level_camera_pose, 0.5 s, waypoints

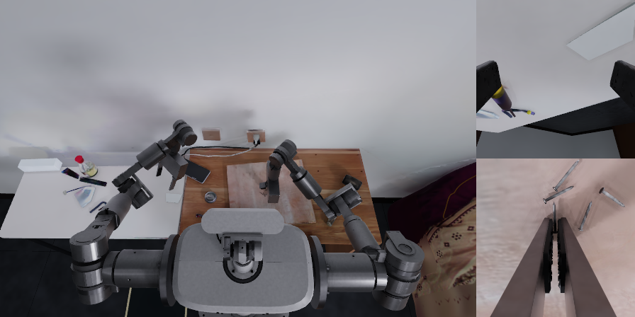R 130 1223 532, 1 100 0, 1 0 100, 3. L -364 1173 582, -36 87 -35, 70 0 -72, 93. Camera 1251, -2 86 51, 100 2 0
R533806383501600500501500600003 L409793395464587465570500428093

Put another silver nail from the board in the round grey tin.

R532800383501600500501500600000 L408793396464586465569500428094
